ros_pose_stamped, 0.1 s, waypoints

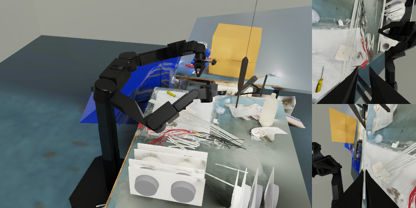R 691 10 255, 5 85 -52, 19 -52 -83, 4. L 607 154 298, 5 -66 -75, -6 -75 66, 25. Base. Camera 789 -1474 1176, -23 79 -56, 96 27 0
right_pose: {position: {x: 0.6913, y: 0.0105, z: 0.2548}, orientation: {x: -0.869, y: -0.070, z: -0.069, w: 0.485}}
right_gripper: {position: 0.0041}
left_pose: {position: {x: 0.6073, y: 0.1537, z: 0.2985}, orientation: {x: 0.935, y: -0.022, z: 0.033, w: 0.353}}
left_gripper: {position: 0.0254}
base: {forward: 0.0000, left: 0.0000, turn_left: 0.000}

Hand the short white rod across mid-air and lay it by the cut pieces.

right_pose: {position: {x: 0.7147, y: -0.0540, z: 0.2175}, orientation: {x: -0.921, y: -0.107, z: -0.068, w: 0.369}}
right_gripper: {position: 0.0000}
left_pose: {position: {x: 0.6038, y: 0.1706, z: 0.3003}, orientation: {x: 0.935, y: -0.027, z: 0.033, w: 0.352}}
left_gripper: {position: 0.0260}
